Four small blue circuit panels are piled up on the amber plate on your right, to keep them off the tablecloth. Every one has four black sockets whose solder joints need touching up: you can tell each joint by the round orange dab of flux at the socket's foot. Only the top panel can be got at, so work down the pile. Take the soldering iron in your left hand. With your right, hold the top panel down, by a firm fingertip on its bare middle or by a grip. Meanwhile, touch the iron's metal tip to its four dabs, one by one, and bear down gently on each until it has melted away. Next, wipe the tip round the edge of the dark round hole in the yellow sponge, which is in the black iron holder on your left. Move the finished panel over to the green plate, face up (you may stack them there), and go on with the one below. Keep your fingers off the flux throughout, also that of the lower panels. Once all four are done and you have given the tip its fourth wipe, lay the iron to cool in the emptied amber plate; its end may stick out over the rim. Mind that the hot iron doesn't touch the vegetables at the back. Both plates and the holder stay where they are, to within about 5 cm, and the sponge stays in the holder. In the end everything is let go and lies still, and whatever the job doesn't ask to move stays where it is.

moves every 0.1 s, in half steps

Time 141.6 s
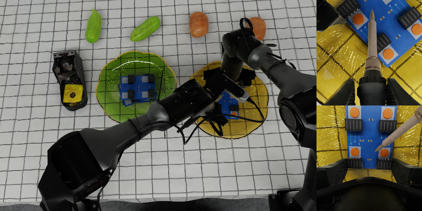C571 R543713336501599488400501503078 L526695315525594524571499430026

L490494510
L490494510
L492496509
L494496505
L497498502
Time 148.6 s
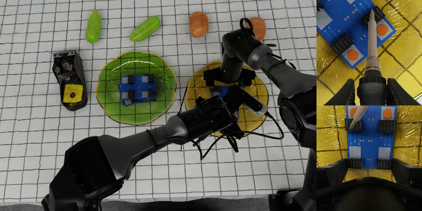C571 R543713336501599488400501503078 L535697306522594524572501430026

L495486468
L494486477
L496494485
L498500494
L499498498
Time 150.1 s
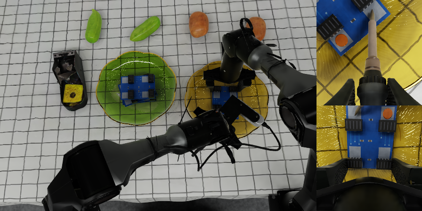C571 R543713336501599488400501503078 L534701302522594524572501431026

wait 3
L498488501
L496476501498500501490
L474464506492500506490
L449452510487500513490
L443452512484500512490
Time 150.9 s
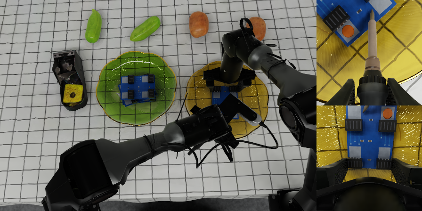C571 R543713336501599488400501503078 L530699302517596520571502430026

L448458516488498510490
L462468513489498506490
L476480509493500503490
L487486506
L495492504
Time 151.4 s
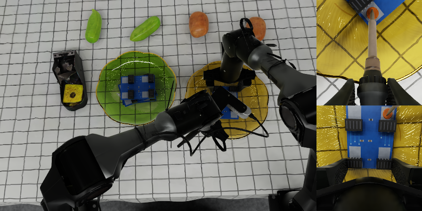C571 R543713336501599488400501503078 L523697304512598515571502430026

L498496501
L497498500
L498500501
L500498500
L500498500
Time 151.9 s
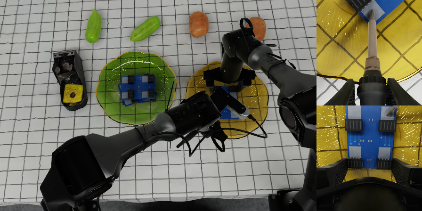C571 R543713336501599488400501503078 L523698303512598515571502430026

L499500498
L497500500
hold
hold
hold
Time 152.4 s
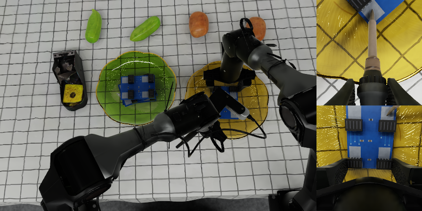C571 R543713336501599488400501503078 L523699303513598515571501430026

hold
L498476497
L493454495
L484418490
L480384488502498499490
L459390494503492498490
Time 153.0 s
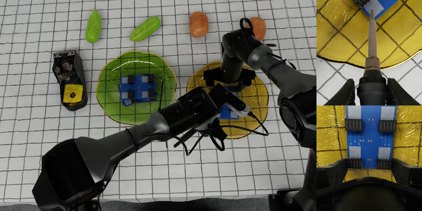C571 R543713336501599488400501503078 L520689302513598514572501431026

L440412502503486498490
L431436509503484498490
L417464515503480500490
L410482516503478500490
L406492517503476500490
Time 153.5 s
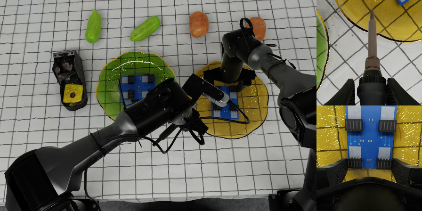C571 R543713336501599488400501503078 L506680303512598516580500439026

L433492515504482499490
L435490518506484498490
L429488521507482497490
L418488522509480498490
L437488520507484499490
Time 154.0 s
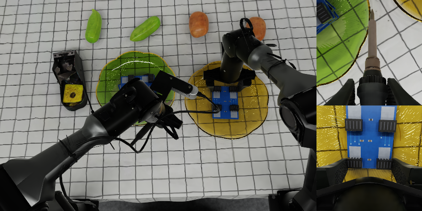C571 R543713336501599488400501503078 L491680306510598519587501450026

L435490518507484499490
L428490522507482497490
L413492523507480497490
L435490518506486498490
L437490517507486499490
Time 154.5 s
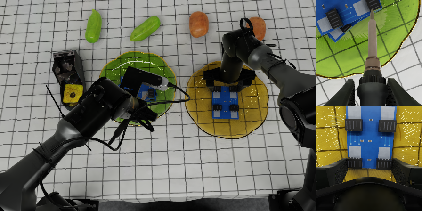C571 R543713336501599488400501503078 L476679309508597523592501462026

L431492517506484498490
L418492519506482498490
L438492516506486498490
L440492515506486498490
L433492515506484498490
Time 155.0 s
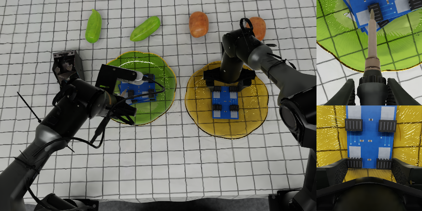C571 R543713336501599488400501503078 L462680312506596526596501473026

L420492518506480498490
L438492516506486498490
L440492515506486498490
L443492515506488498490
L440492515506486498490
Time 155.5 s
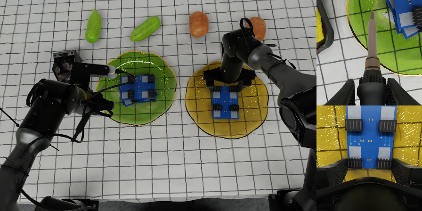C571 R543713336501599488400501503078 L448680315504596528599501485026

L449492513504488499490
L460492511504492499490
L469492509504494499490
L473492508504494499490
L478492508504496499490
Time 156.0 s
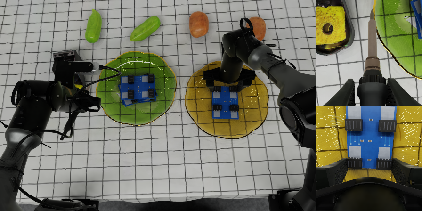C571 R543713336501599488400501503078 L440680316502595530600500491026

L479492506504496499490
L482492507
L482492507504496499490
L482490507
L488492504
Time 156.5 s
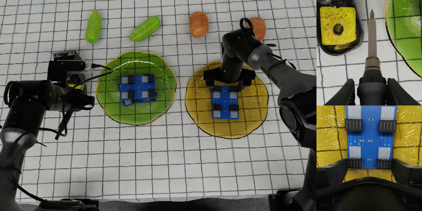C571 R543713336501599488400501503078 L437680317502595530600500494026

L495492504
L500492503
L500490503
L500492503
L500492503
L500492503
L500492503
L500494503
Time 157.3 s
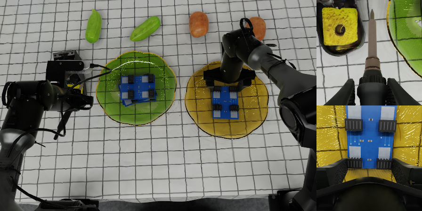C571 R543713336501599488400501503077 L436679317502595531600500494026

L500496503
L500496503
L501496502
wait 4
L493508501493496501490
L484514503487494500490
L471526505480490501490
